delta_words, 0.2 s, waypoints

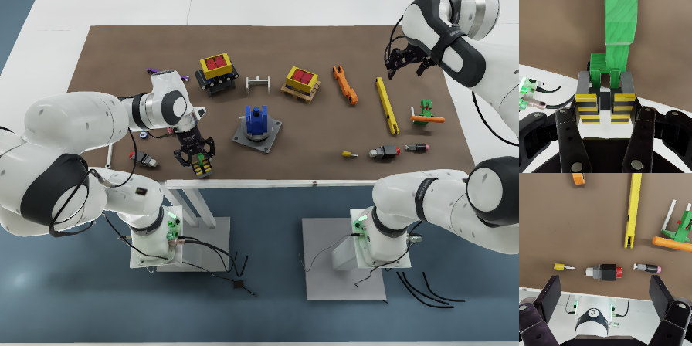R 435 712 659, -1 100 0, 99 1 11, 88. L -217 936 458, 20 87 -46, 92 0 40, 53. Camera 982, -2 91 42, 100 2 0

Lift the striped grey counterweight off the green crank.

R right 0 open 1 L up 6 away 1 tipaway 0 close 40
